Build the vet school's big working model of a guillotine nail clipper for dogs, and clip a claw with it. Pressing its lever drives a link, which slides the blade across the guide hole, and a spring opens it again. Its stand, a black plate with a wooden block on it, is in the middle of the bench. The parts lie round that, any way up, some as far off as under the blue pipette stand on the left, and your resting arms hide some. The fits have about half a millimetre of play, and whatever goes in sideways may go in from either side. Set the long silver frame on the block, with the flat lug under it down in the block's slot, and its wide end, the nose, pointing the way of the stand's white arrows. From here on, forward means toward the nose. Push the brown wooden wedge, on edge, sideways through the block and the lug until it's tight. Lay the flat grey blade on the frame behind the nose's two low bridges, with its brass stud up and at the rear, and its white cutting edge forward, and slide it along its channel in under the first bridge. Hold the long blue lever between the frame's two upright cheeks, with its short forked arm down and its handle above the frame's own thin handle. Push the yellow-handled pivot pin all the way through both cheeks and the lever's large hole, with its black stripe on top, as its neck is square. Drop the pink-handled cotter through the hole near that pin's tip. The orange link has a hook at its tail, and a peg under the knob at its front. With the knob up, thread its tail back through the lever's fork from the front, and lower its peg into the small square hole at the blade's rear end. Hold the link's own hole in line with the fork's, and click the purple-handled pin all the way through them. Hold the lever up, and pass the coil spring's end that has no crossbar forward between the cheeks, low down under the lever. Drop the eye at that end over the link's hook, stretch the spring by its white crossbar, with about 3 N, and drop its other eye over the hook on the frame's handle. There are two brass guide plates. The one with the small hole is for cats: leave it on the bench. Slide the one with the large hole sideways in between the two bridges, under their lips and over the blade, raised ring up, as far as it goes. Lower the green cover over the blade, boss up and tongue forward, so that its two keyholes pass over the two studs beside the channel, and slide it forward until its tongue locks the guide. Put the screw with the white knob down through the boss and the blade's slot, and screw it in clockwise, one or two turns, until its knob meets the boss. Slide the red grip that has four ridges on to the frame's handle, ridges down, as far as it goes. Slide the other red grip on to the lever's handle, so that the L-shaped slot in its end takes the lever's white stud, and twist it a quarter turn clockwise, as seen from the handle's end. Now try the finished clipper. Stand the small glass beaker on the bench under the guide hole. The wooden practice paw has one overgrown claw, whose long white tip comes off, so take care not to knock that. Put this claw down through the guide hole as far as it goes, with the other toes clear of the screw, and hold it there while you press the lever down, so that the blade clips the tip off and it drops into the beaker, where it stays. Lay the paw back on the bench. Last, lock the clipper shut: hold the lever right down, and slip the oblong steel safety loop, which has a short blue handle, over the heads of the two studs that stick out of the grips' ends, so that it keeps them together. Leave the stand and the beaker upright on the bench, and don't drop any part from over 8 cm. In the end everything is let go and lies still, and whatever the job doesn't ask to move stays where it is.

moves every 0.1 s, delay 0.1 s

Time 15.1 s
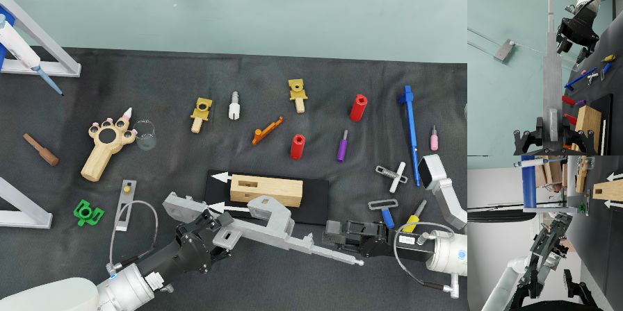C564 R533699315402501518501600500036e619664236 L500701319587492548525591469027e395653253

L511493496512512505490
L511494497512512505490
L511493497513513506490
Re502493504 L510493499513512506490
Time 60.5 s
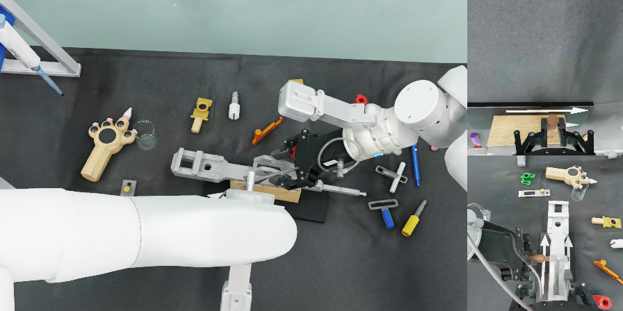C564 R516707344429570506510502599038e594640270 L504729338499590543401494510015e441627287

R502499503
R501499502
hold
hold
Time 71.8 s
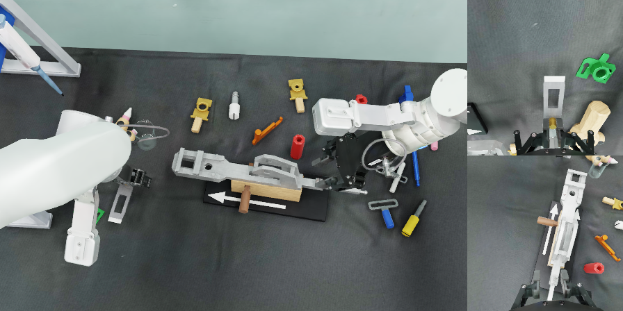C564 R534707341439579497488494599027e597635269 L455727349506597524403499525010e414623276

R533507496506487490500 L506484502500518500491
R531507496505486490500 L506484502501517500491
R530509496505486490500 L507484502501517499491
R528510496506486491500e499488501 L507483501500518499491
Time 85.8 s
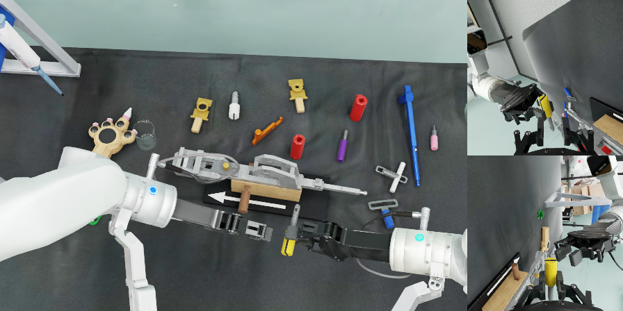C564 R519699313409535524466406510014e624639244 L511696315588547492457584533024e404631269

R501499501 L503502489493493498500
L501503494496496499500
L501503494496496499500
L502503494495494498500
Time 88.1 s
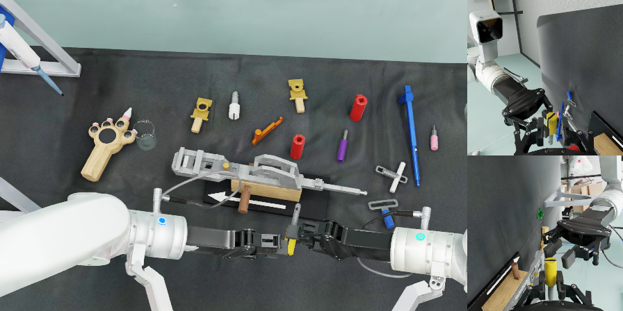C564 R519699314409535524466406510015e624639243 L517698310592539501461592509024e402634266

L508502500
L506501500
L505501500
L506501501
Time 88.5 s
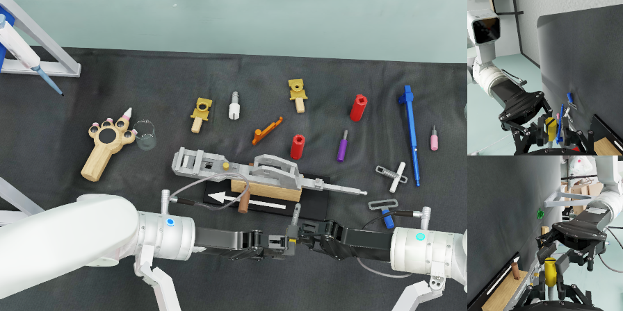C564 R519699314409535524466406510015e624639243 L519699310592539501461592509024e403635268

L505500500
L502499500
hold
hold
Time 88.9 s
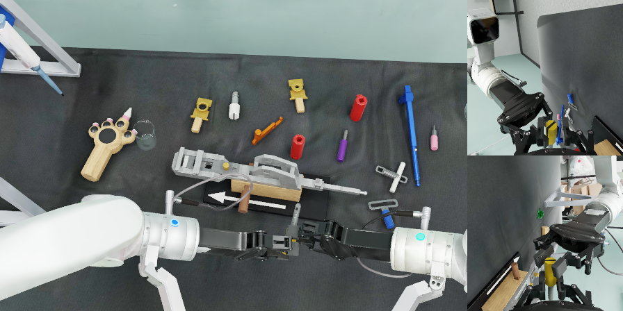C564 R519699314409535524466406510015e624639243 L520700310592539501461592509024e404635269

hold
L500499500500500500482
L500499500500500500481
L500499500500500500490
L500500500500500500492
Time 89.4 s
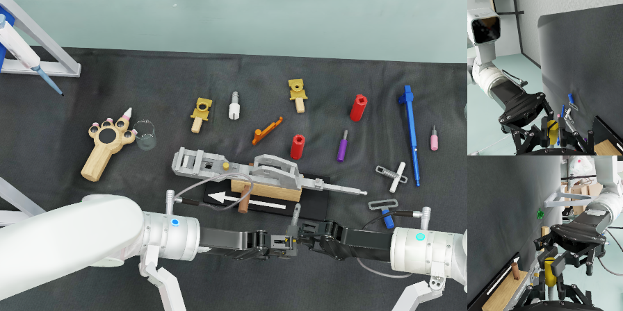C564 R519699314409535524466406510015e624639243 L520700310592539501461592509014e404635269

L500500500500500500492
L500500500500500500492
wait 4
R500500500500500500514
R500500500500500500506
hold
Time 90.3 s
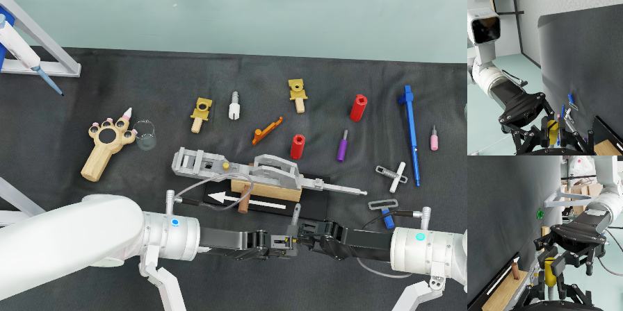C564 R519699314409535524466406510019e624639243 L520700310592539501461592509014e404635269

hold
hold
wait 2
R504498499
R507497499
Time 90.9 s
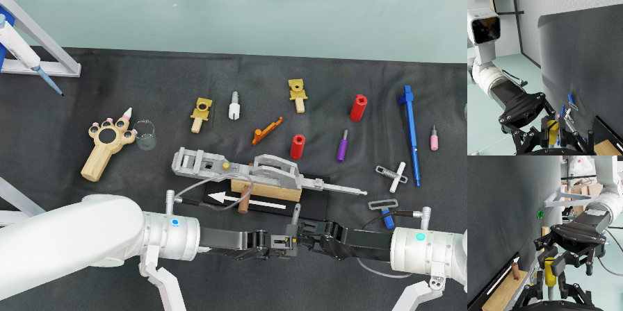C564 R520699314409535524466406510020e624639243 L520700310592539501461592509014e404635269

R513494496
R517492494
R519491494
R519491493
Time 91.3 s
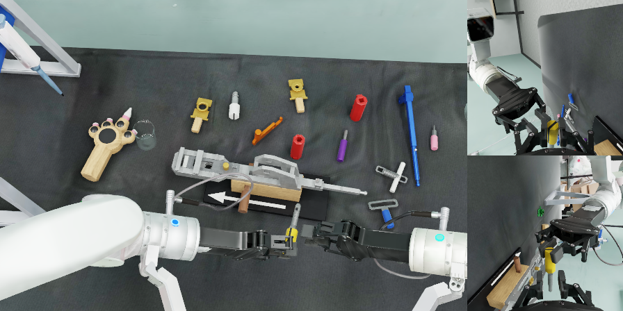C564 R526696313410535524466406510020e627637239 L520700310592539501461592509014e404635269

R517496502496506503500 L496505506501499504490
R515500511492512506500 L492510512502498508490
R514504513491513506500 L489514519504497511490
R513505513490514506500 L488518522504497513490
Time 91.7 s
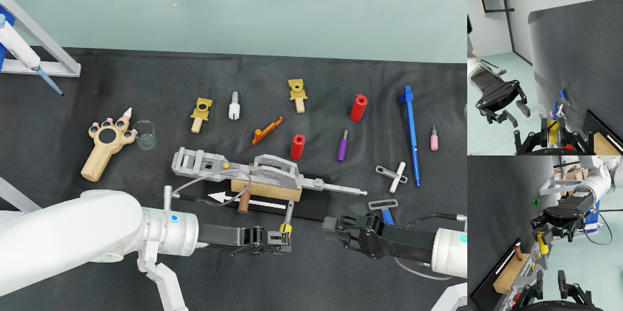C564 R533694316411531534475406522020e629637234 L517704314588548505452587511014e405634269

R513505514490514506500 L488518523504497513490
R512505511490513506500 L488517523504497513490
R511505511490513506500 L490514518504498511490
R511505511491513506500 L492511514503499509490
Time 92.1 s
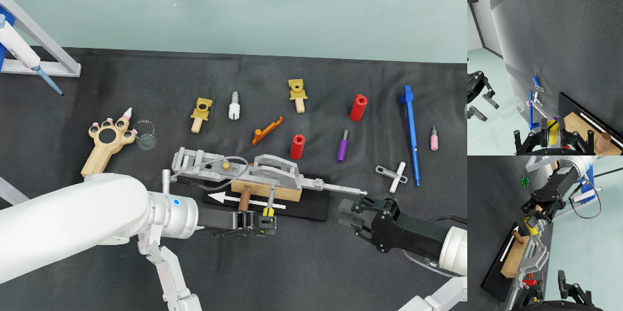C564 R539695322416529547489408537020e630637232 L513710322578562511437577513014e407632272

R511505511491513507500 L494509510502499507490
R510506511490513507500 L496506509502499505490
R510506512490513506500 L499503504
R510505512491513506500
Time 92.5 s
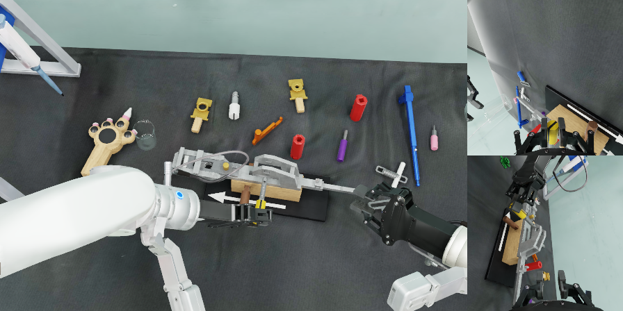C564 R545697328425528560507414550020e630638231 L510714326572568514431571514014e409631273

R510505512491513507500e501507496
R509505511491513507500e500507497
R510507511490513507500
R509506511490513507500
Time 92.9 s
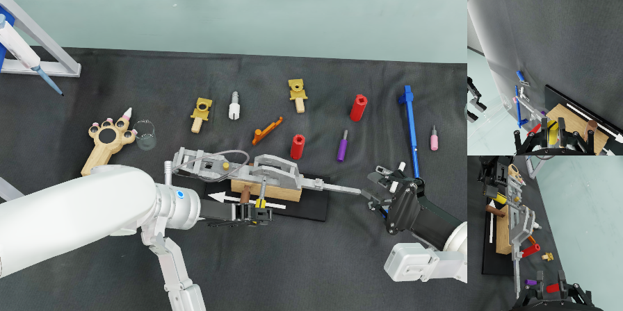C564 R551699335436530571527423557020e631640230 L510714326572568515430570514014e409631273

R508506512491513507500
R507506512491513507500
R508507512491513506500
R507506513491512507500
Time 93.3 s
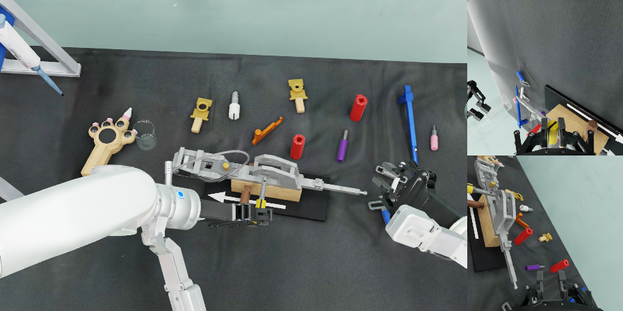C564 R557702341449535579547435559020e630641231 L510714326572568515430570514014e409631273

R507507513491512507500
R510508514491513506500
R510508514491514506500
R510508515491514507500
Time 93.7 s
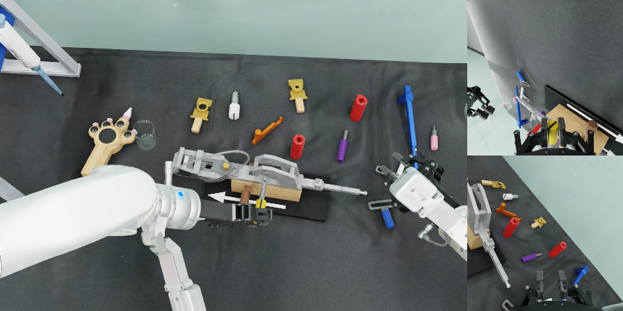C564 R562705346461541582565448556020e628643234 L510714326572568515430570514014e409631273

R510509514491513507500
R511510514491513506500
R510510515491513506500
R509510515491513507500
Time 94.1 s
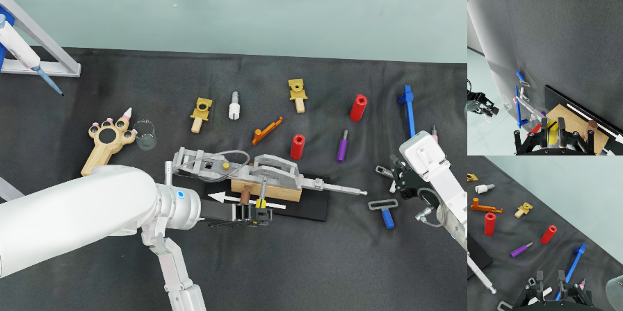C564 R567709352474550583580463547020e626645238 L510714326572568515430570514014e409631273

R510510515491513507500e490512511
R510511515491514506500e489512511
R510512515491514506500
R509512514491513507500
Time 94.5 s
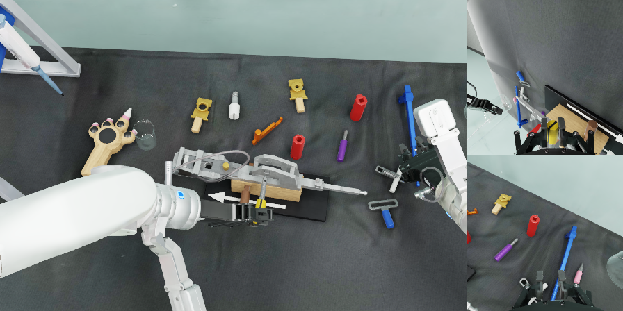C564 R573714358486559580592477533020e622648243 L510714326572568515430570514014e409631273

R510511515492514507500
R511512515491514506500
R508512514491512506500
R507509513494510505500
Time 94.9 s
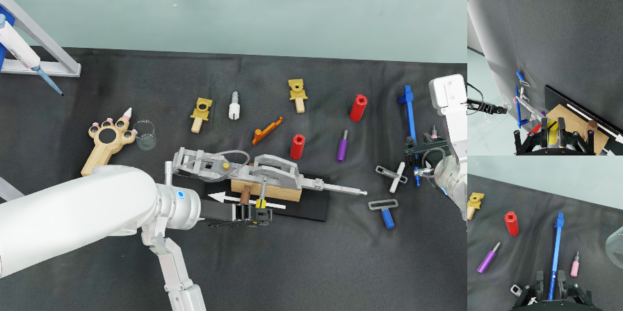C564 R579720364496570572599491513020e617651249 L510714326572568515430570514014e409631273

R506507511495508504500
R502504506497504502500
R500503505499502501500
R500504505499502501500
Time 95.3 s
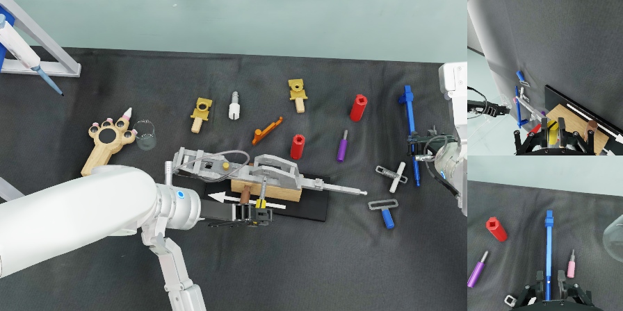C564 R581722367499573569600495506020e613653252 L510714326572568515430570514014e409631273

R500505506498502501500
R499505505498502501500
R499504506499502502500
R500505506
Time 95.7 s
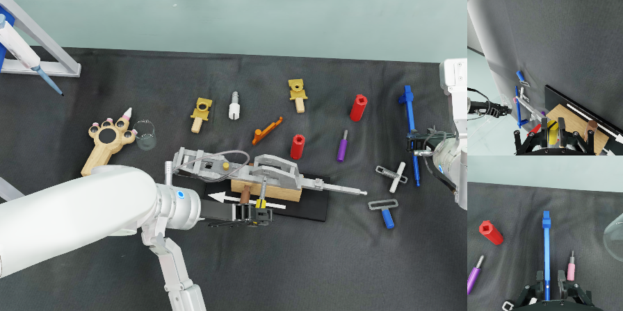C564 R581724369501574567600496503020e611653255 L510714326572568515430570514014e409631273

R500504504499501501500
R499502501
R498500500
R498500500
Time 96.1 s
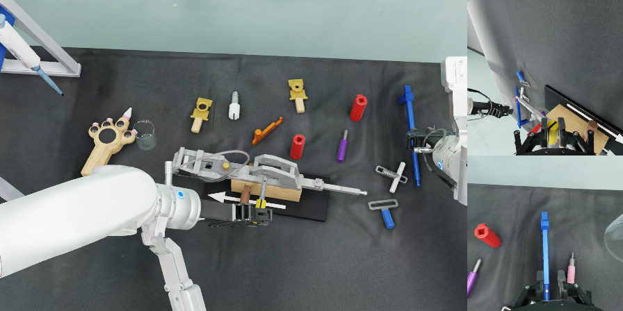C564 R582725370501575566600498502020e609654256 L510714326572568515430570514014e409631273

R498500500
R498500500
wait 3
R497506506501500499495
R496511511501500499495
R495513510
R499509506
R500507505
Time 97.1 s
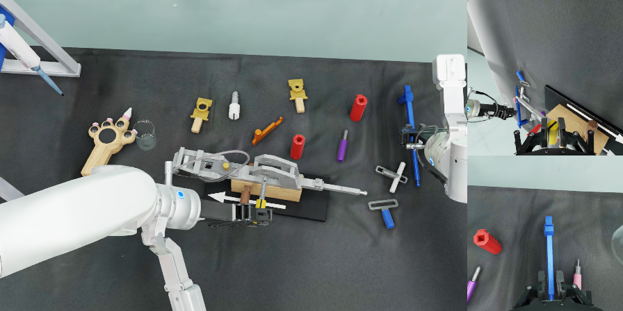C564 R580729374501574567600497502016e605655259 L510714326572568515430570514014e409631273

R501508505
R500508504
R501507504
R501505503
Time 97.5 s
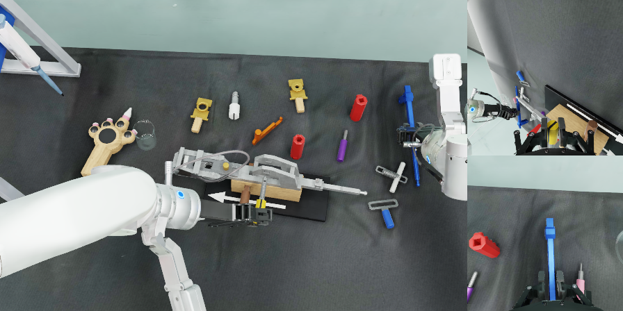C564 R580731376501574567600497502016e602656260 L510714326572568515430570514014e409631273

R501505503
R500506504
R501505503
R501503501
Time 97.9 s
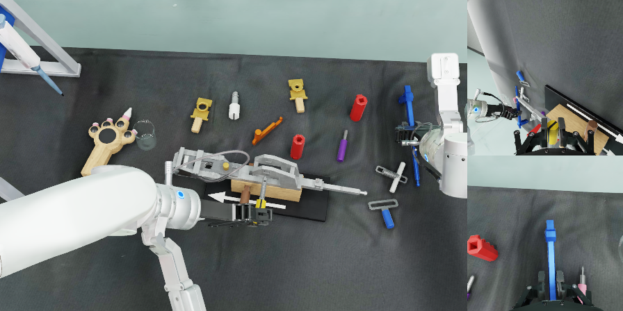C564 R580733378501574567600497502016e600656262 L510714326572568515430570514014e409631273

hold
hold
hold
R501501500500500500484
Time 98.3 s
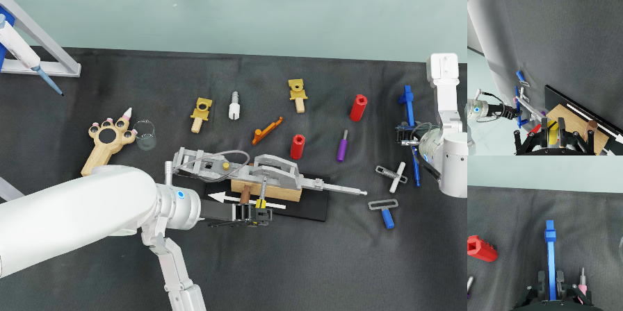C564 R580733378501574567600497502016e599657262 L510714326572568515430570514014e409631273

R500501500500500500484
R500500500500500500492
R500500500500500500492
R500500500500500500492
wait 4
R500491500
R500482500
